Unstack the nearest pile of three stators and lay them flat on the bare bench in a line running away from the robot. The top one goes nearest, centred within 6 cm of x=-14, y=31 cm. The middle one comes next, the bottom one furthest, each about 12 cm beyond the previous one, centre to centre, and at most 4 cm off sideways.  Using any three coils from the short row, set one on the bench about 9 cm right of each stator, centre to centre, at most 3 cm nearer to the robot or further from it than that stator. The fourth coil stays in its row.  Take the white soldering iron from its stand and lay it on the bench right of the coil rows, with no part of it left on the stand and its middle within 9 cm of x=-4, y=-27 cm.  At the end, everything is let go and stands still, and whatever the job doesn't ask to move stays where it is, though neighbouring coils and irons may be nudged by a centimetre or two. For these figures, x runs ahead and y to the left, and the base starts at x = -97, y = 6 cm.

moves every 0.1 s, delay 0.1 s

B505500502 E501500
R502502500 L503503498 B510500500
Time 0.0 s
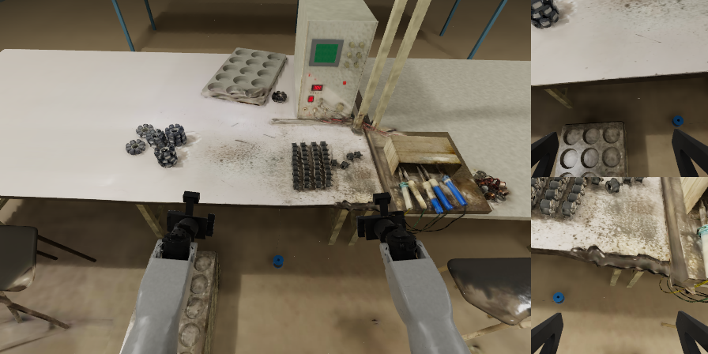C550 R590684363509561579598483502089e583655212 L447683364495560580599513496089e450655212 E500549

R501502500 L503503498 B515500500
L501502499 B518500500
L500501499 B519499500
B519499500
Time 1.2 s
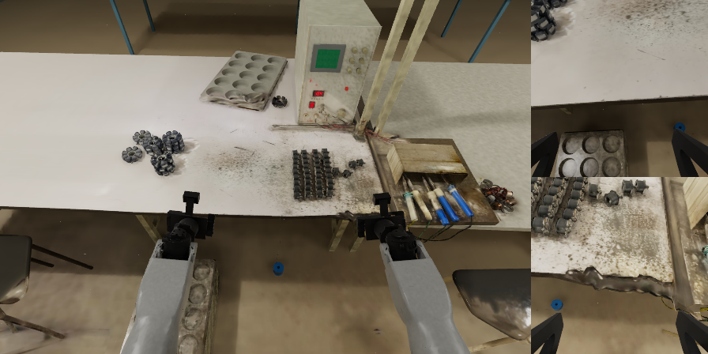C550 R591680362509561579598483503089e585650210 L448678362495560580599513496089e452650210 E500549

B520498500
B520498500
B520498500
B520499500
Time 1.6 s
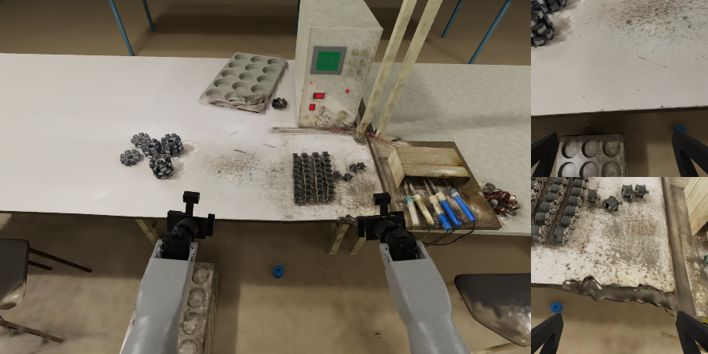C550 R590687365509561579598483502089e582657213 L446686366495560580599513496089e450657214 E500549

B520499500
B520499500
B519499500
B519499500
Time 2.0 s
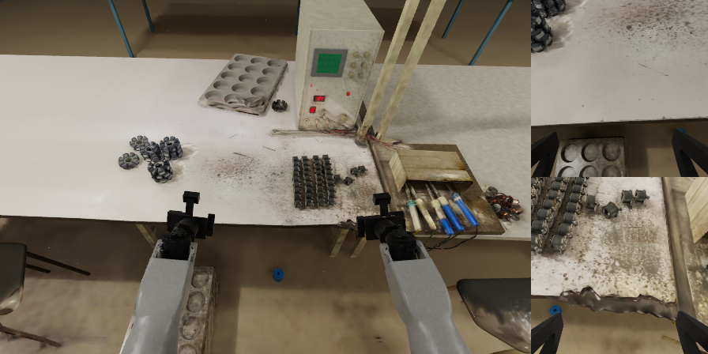C549 R586679363509561579598483502089e579649212 L442678364495560580599513496089e446649212 E500549

B519499500
B520499500
B520498500
B520498500
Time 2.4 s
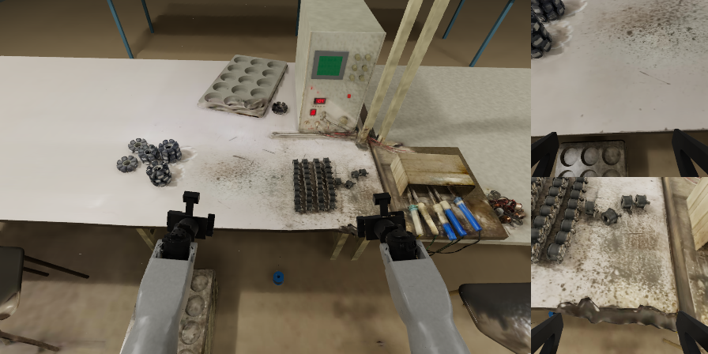C550 R588683368509561579598483502089e581654216 L445682368495560580599513496089e448654216 E500549

B520498500
B519499500
B519499500
B519499500
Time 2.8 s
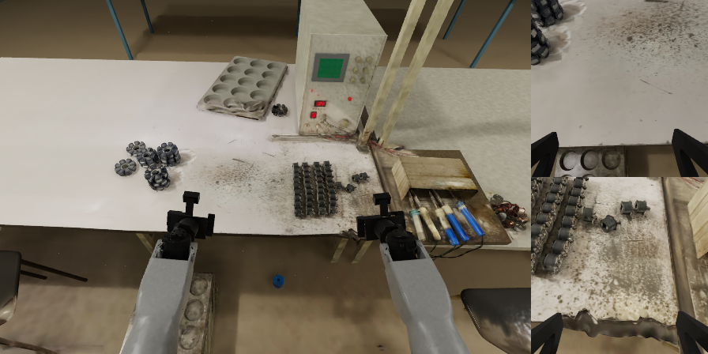C550 R588683363509561579598483502089e581654212 L444682363495560580599513496089e449654211 E500549

B520499500
B520499500
B520499500
B520498500
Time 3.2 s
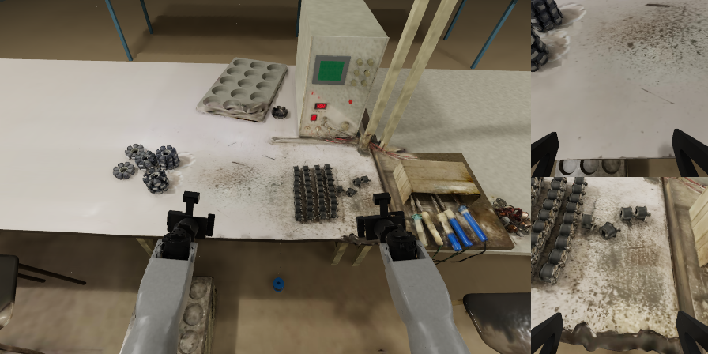C549 R589682368509561579598483502089e582652217 L445681368495560580599513496089e449652216 E500549

B520498500
B520498500
B520499500
B519499500
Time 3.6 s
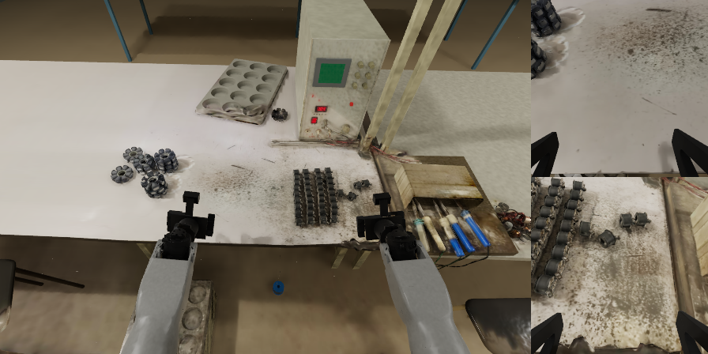C550 R589683364509561579598483502089e581654213 L445682365495560580599513496089e449654213 E500549

B519499500
B519499500
B519499500
B520499500
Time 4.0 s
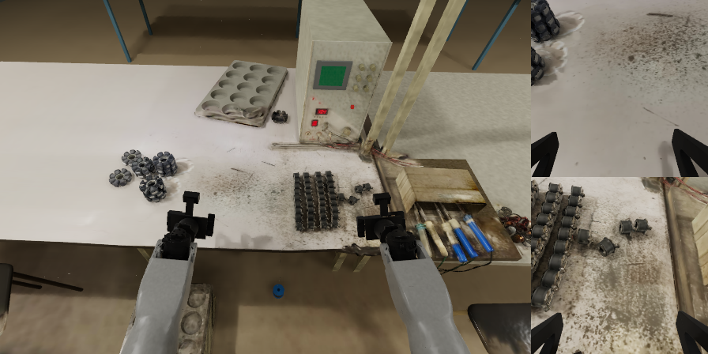C549 R590683365509561579598483503089e584654214 L447682365495560580599513496089e452654213 E500549

B520498500
B520498500
B520498500
B520499500
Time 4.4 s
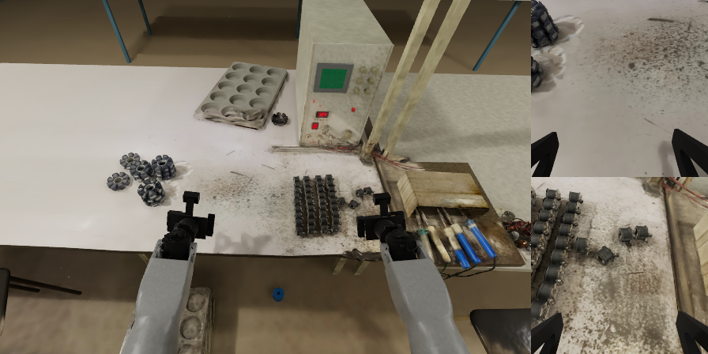C550 R592681368509561579598483502089e585651217 L449680368495560580599513496089e452651217 E500549

B520499500
B520499500
B520499500
B519499500
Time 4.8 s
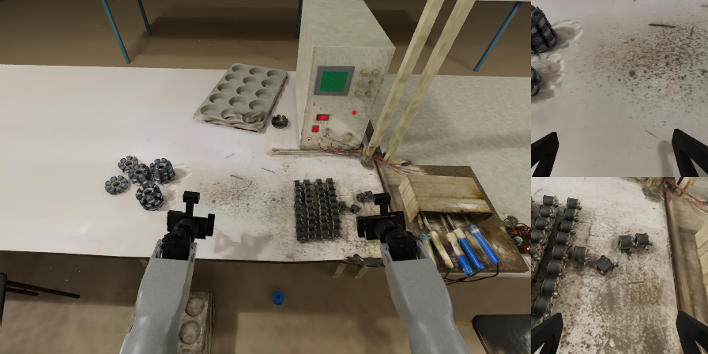C549 R588682368509561579598483502089e581652216 L445681369496560580599513495089e448652217 E500549

B519499500
B519498500
B520498500
B520498500
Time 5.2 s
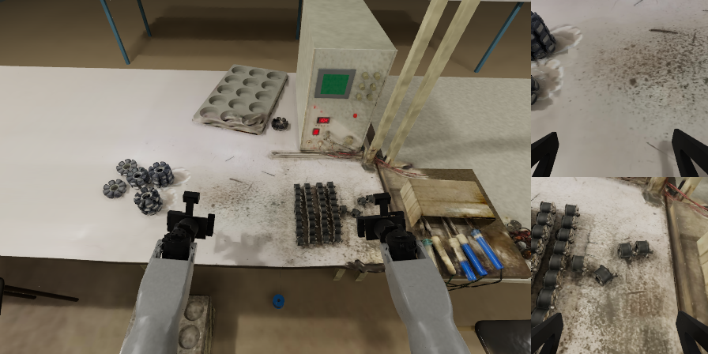C550 R590682365509561579598483502089e583652213 L446681365495560580599513496089e450652213 E500549

B520499500
B520499500
B519499500
B519499500
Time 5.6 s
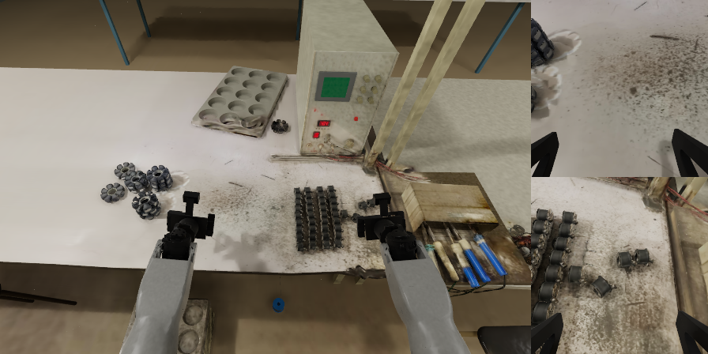C549 R588682367509561579598483503089e582652216 L444681367495560580599513496089e449652215 E500549

B519499500
B520499500
B520498500
B520498500
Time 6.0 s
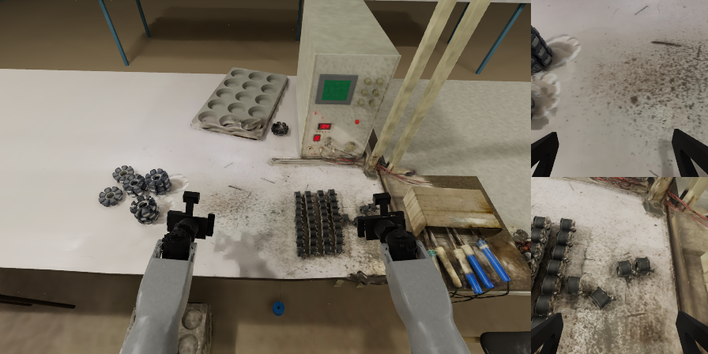C550 R589685364509561579598483503089e583655212 L446684363495560580599513497089e451655211 E500549

B520498500
B520499500
B520499500
B520499500
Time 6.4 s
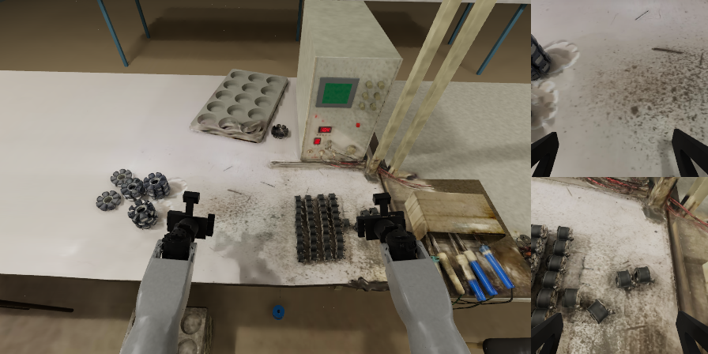C550 R588684364509561579598483502089e580654213 L445683365496560580599513495089e448654213 E500549

B519499500
B519499500
B519499500
B520498500
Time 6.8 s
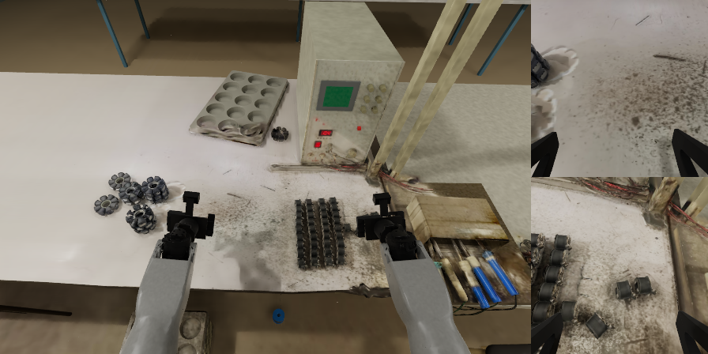C550 R587687363509561579598483503089e581658212 L443686363495560580599513496089e448658211 E500549

B520498500
B520498500
B520499500
B520499500
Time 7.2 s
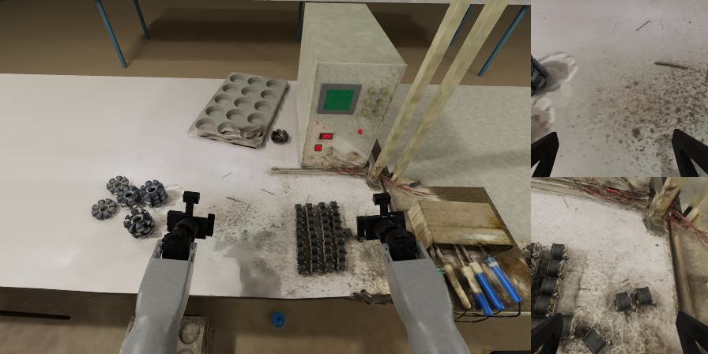C550 R591685367509561579598483502089e584656216 L447684368495560580599513496089e451656216 E500549

B520499500
B520499500
B519499500
B519499500
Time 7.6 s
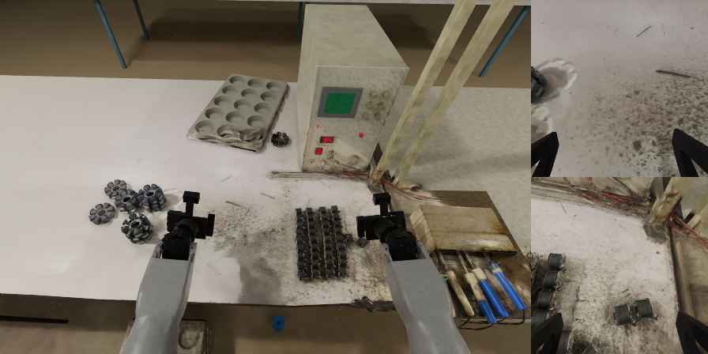C549 R587683365509561579598483502089e579653214 L443682366496560580599513495089e446653214 E500549

B519498500
B519498500
B520498500
B520499500
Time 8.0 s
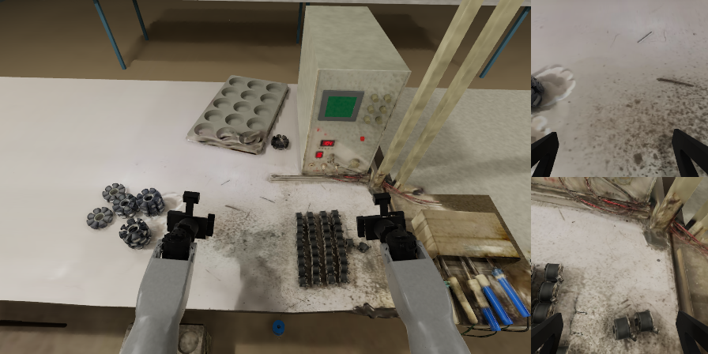C550 R590683365508561579598483503089e584654213 L446682364494560580599513497089e452654212 E500549

B520499500
B520499500
B520499500
B520499500
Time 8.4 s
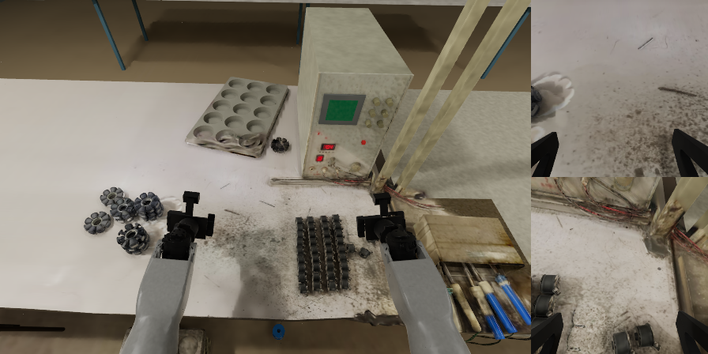C550 R588683367509561579598483502089e581653215 L444682368495560580599513496089e448653216 E500549

B520499500
B519498500
B519498500
B514498500
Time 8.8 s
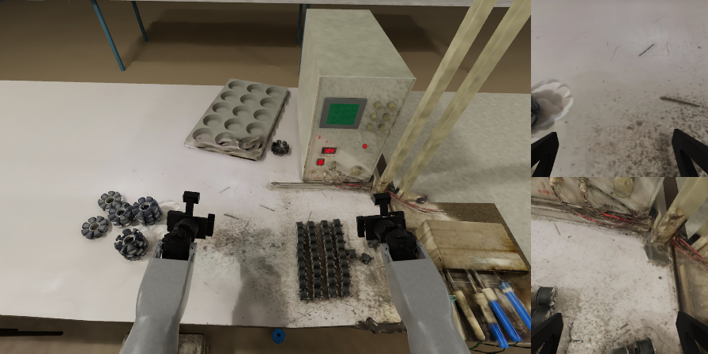C550 R592684360509561579598483502089e585655208 L449683361495560580599513496089e452655208 E500549

B510499500
B505499500
hold
hold
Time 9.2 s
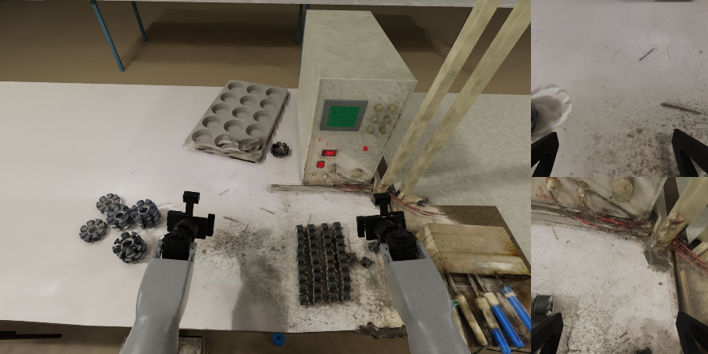C550 R586685364509561579598483502089e579656212 L442684364495560580599513496089e446656212 E500549

hold
L487500494495505501466
L474500487489509502466
L470497490492506504480
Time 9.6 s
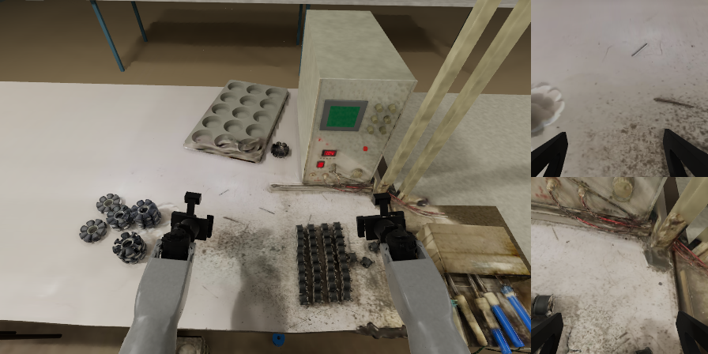C550 R586685364509561579598483502089e579656212 L438685361501567574598513487054e438654212 E500549

L464494492493506505500
L471497487490510503500
L481499489491508502500
L468496489491507504500e451482503
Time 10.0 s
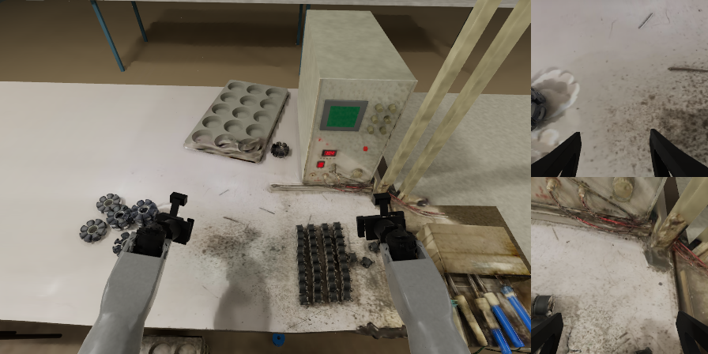C550 R586685364509561579598483502089e579656212 L430685357506574567596514476054e423650213 E500549

L464496487489509503500
L471497490492508503500e455479503
L466496489491508504500e450474505
L465498486488510504500
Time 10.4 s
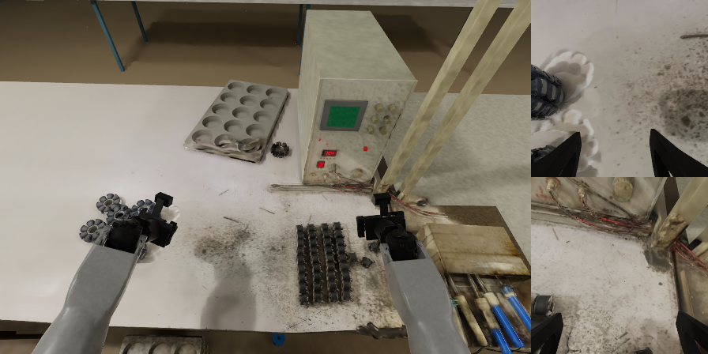C550 R585685364509561579598483502089e579656212 L419684352511583555592512463054e404641214 E500549

L473498489491507503500e458473506
L465496489491508504500e455467508
L463497487489510504500
L469497492492507504500
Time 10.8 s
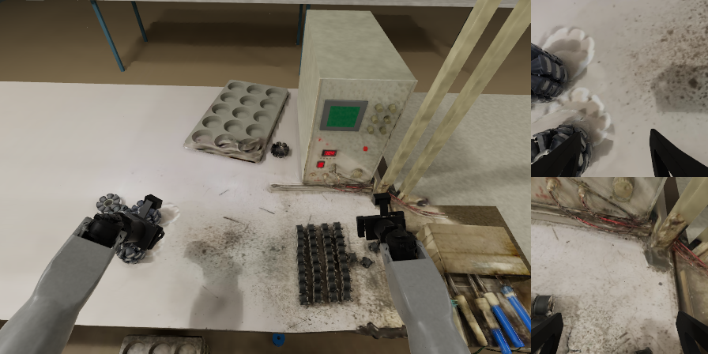C550 R585685364509561579598483502089e579656212 L409684346514590541586509451054e389630217 E500549

L466495491491507504500e463464511
L467495489490509503500
L473497490491508503500e471467511
L467496494492507505500e475468513
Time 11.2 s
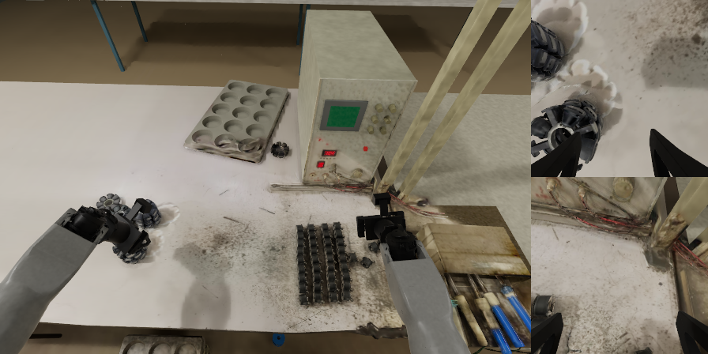C550 R585685364509561579598483502089e579656212 L402685341516595528581504441054e379620220 E500549

L473497497492507503500
L477498497493507503500
L483496501497503503500
L490501503
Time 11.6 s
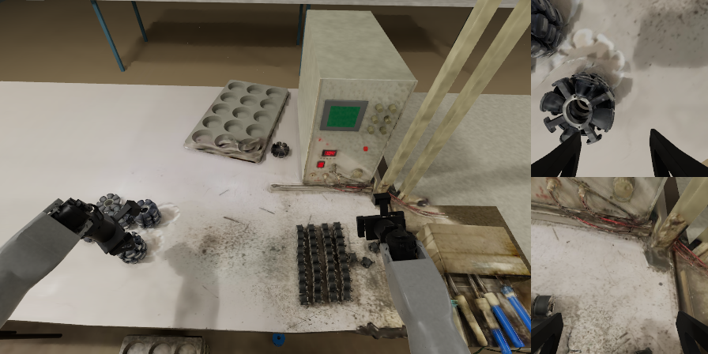C550 R585685364509561579598483502089e579656212 L393684339514597518575501434054e373611224 E500549

L495507501500501500500
L497511499
L498509499499501500500
L497508500
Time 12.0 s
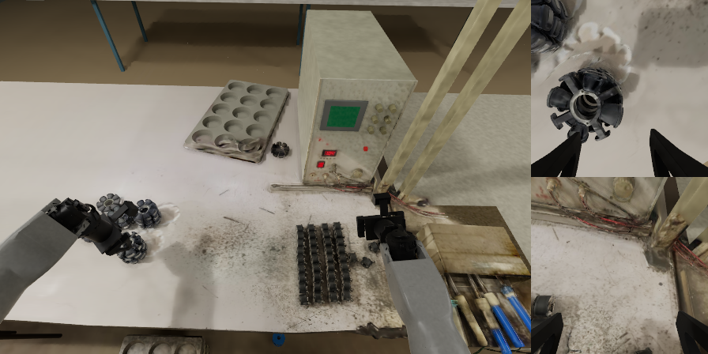C550 R585685364509561579598483502089e579656212 L392688339515597517575500433054e372611225 E500549

L496506501
L497506501499500501500e499498504
L498505501e498497504
L497501502
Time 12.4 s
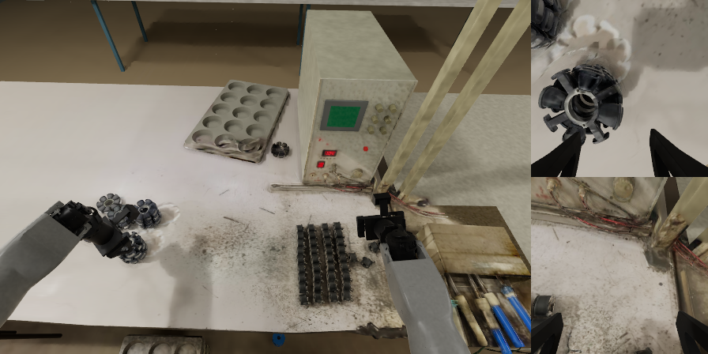C550 R585685364509561579598483502089e579656212 L393691338514598515574499432054e373611226 E500549

L496498503
L496498503
L498498502
L498499502
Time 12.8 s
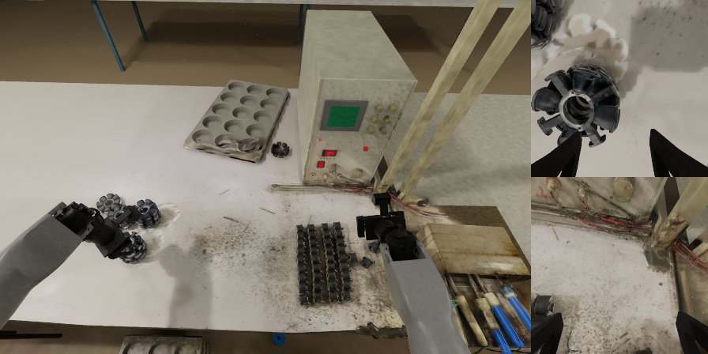C550 R585685364509561579598483502089e579656212 L392691339514598515574500433054e373611226 E500549

hold
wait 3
L497503503
L495505505
L496504505
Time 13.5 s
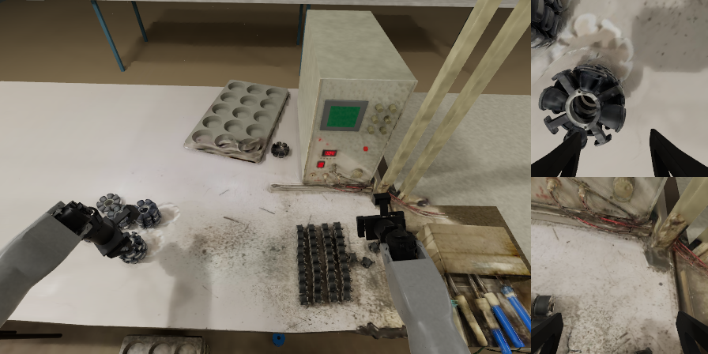C550 R585685364509561579598483502089e579656212 L389691341513598516575501434054e373611227 E500549

L501506503
L504509500
L504510500
L503510500
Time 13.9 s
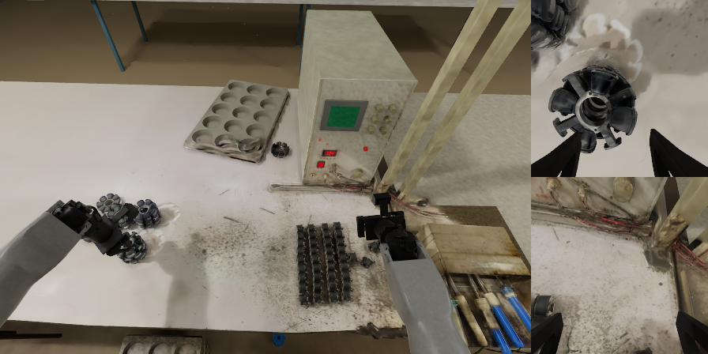C550 R585685364509561579598483502089e579656212 L389693341514598516575500434054e374612228 E500549

L503508501
L502505500
L502502500
hold
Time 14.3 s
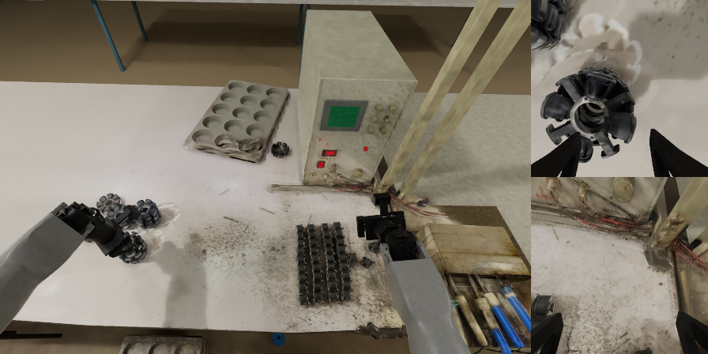C550 R585685364509561579598483502089e579656212 L390695342514598516575500433054e375614229 E500549

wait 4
L503509500501501500500
L505514500
L507516498
L505512498
L502508501
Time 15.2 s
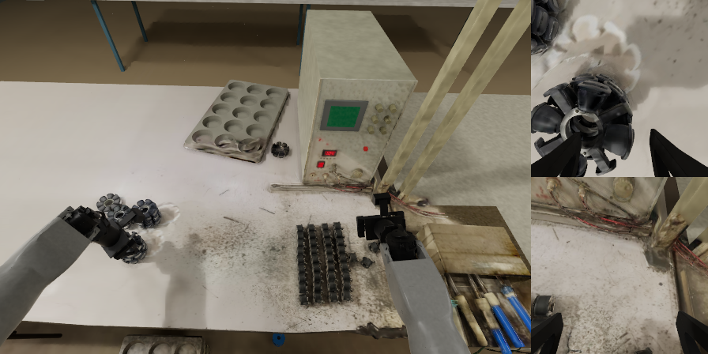C550 R585685364509561579598483502089e579656212 L392699342514598517574501433054e377616229 E500549

L500508501
L500508501
L502507502
L501507502
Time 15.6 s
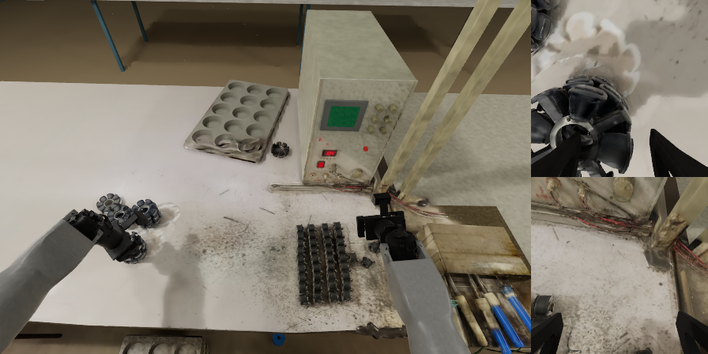C550 R585685364509561579598483502089e579656212 L392703342514598517574501433054e378617230 E500549

L501507502
L500504501500500500460
L500502500499500500460
L502501498499500499461
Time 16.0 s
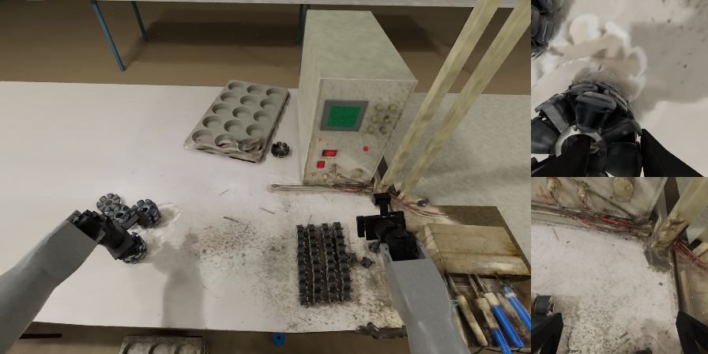C550 R585685364509561579598483502089e579656212 L391704343513598518574502433039e379618230 E500549

L502501498499500499463
L501501498499500499463
L501501498499500499463
L501502497
L501501498
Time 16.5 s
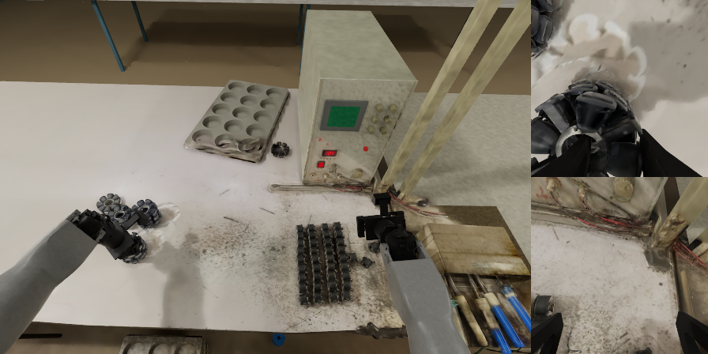C550 R585685364509561579598483502089e579656212 L391704343513598517574502433038e379618231 E500549

hold
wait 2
L505486497
L508470495
L520474490501503500490
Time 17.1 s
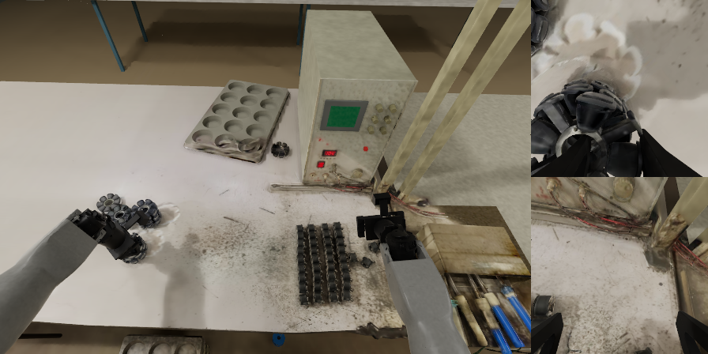C550 R586685364509561579598483502089e579656212 L396702340516598514574498433038e378617229 E500549

L521485489502504502490
L526494487502504502490
L519496491502503501490
L519497491502503501490
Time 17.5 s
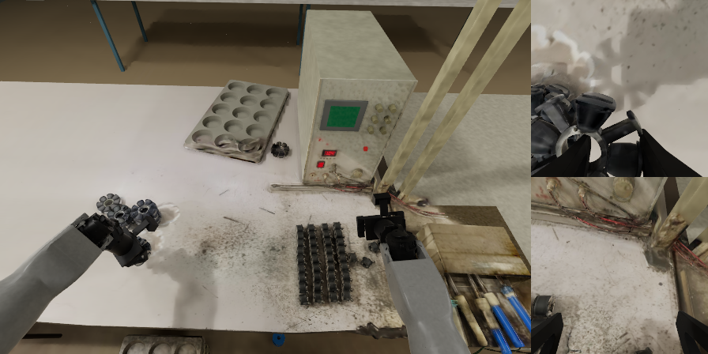C550 R585685364509561579598483502089e579656212 L405699333516598513570498429038e376616224 E500549

L523497490502503501490
L530497487502504501490
L521497492502503501490
L520498492502502501490
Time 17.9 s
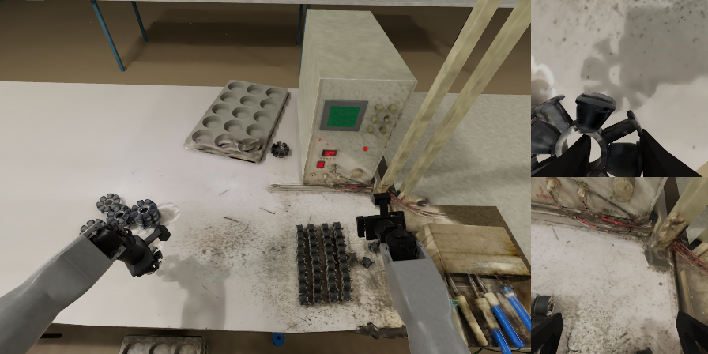C550 R585685364509561579598483502089e579656212 L415700327517598511567497426038e376617221 E500549

L524498491503502501490
L531498487503504501490
L523498491502503500490
L522498492502503500490
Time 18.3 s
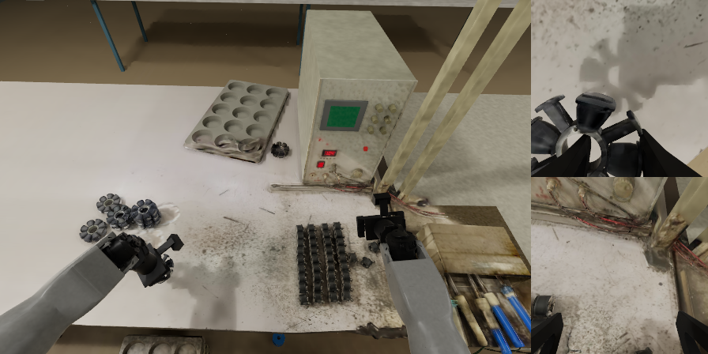C550 R585685364509561579598483502089e579656212 L426702320517598511564497423038e378619218 E500549

L523497492502503501490
L530498488502504501490
L521498492502503501490
L522498492503503501490
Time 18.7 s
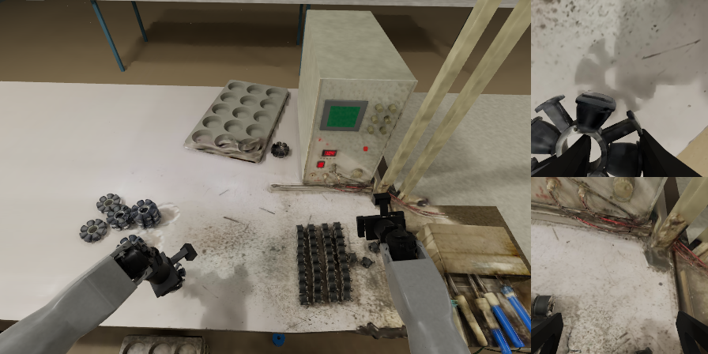C550 R585685364509561579598483502089e579656212 L436703314518598510560497420038e379621216 E500549

L524498491503503501490
L530497488503503500490e482477519
L521497492e474465532
L519493494502503502490e474464537
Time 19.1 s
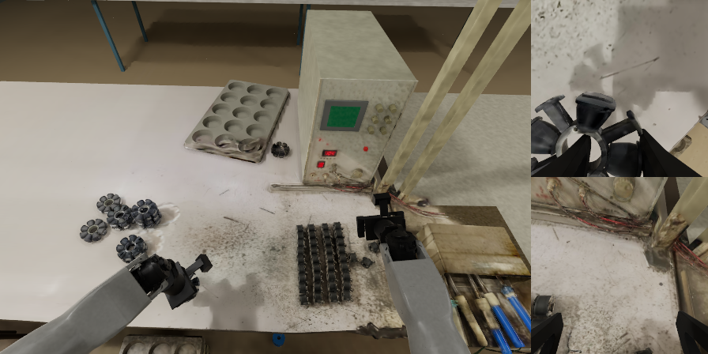C550 R586686364509561579598483502089e579655212 L448707305520598507557494418038e378619218 E500549

R500498500 L516489501505503504490e480470535
L524489501506504503490e487478533
L525490497503504500490e493486524
L521499498503503500490e499497515
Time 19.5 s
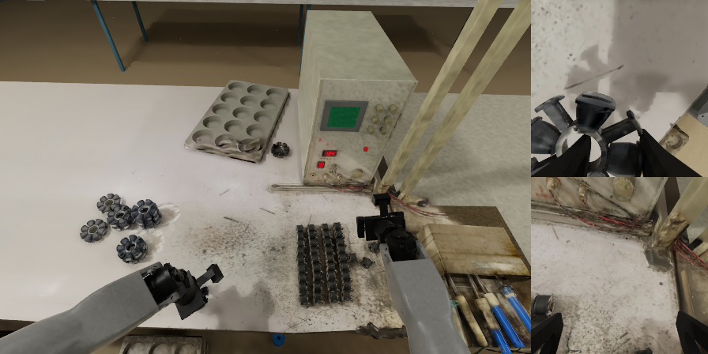C550 R586686364509561579598483502089e579656212 L453707302517598508554498416038e374613226 E500549

L515505503504502500490
L509507508505500501490
L508505506503500500490
L503506505e501500508
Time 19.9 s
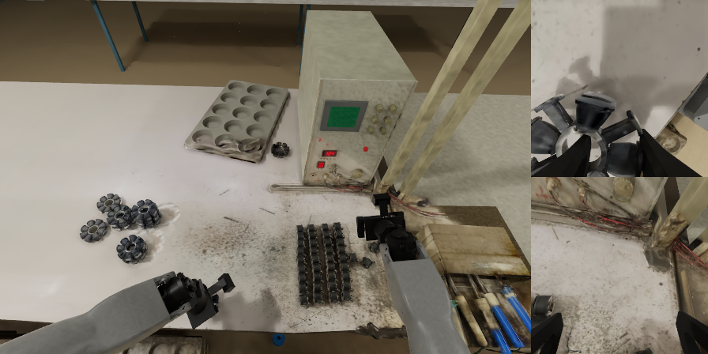C550 R586686364509561579598483502089e579656212 L458712300518598509553498415038e375614228 E500549

L501505505e499498509
L498501512503500501490
L498499513504500501490
R500498500 L499499512504500500490
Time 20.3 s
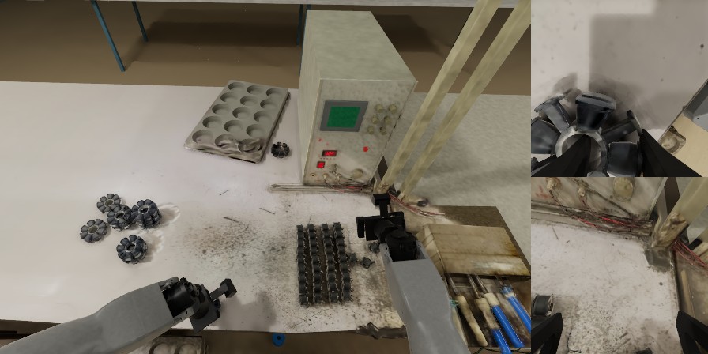C550 R586686364509561579598483502089e579656212 L459716299517598509552498415038e376615230 E500549

L501501508
R500498500 L500502507e499497509
L500501506e498495511
R500498500 L498498508
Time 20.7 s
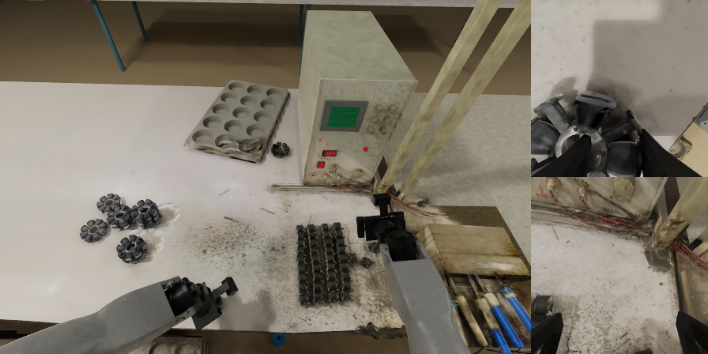C550 R585686364509561579598483502089e579656212 L460716301518598511552500414038e377615231 E500549

R500498500 L496497508
R500498500 L498497505
L497497505
L497497505
R500498500 L498497503
L499498502
L499498502
R500498500 L500498502
L499498501
L500498501
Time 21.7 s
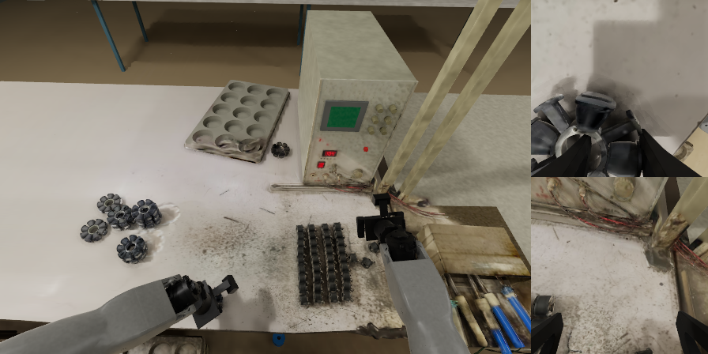C550 R586686364509561579598483502089e579656212 L460716302518598512552500415038e376614233 E500549

L500498501
R500498500 L500498500
hold
R500498500
R500498500 L501498500
R500498500 L501498500
L500498500
L500498500
L500498500
L500498500
R500498500 L500498500
L500498500
hold
L500498500
L500498501500500500518
L500498500500500500518
R500498500 L500498500499500500516
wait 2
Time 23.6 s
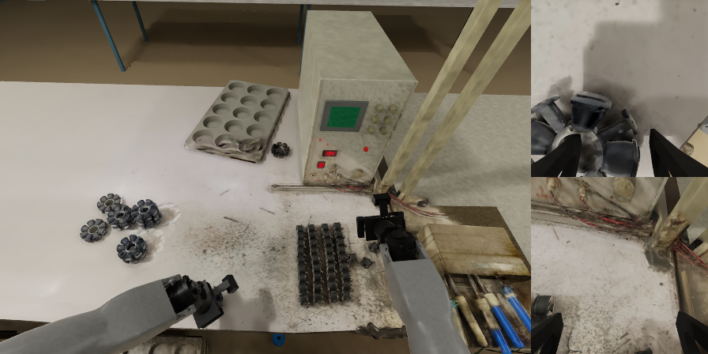C550 R586686364509561579598483502089e579656212 L460716302519598512552500415054e376614233 E500549

hold
hold
L496481497
L493463496
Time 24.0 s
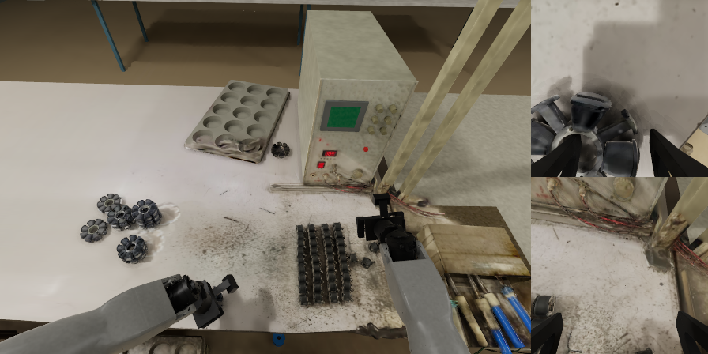C550 R586686364509561579598483502089e579656212 L460716301518598511552500415054e375612232 E500549

L479458503500498500500
L468464512501497500500
R501498500 L463478517501496501500
L465486518500496501500e487474505
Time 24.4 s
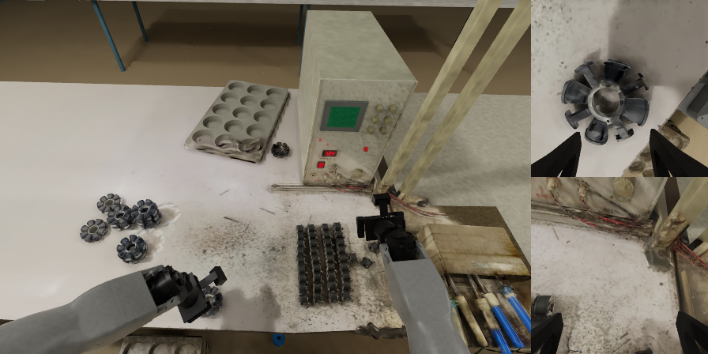C550 R585686364509561579598483502089e579656212 L447702305517598512556501417054e369603231 E500549

L468491518500496500500e489477506
L480491516
L479490518501498500500
L475492515500497499500
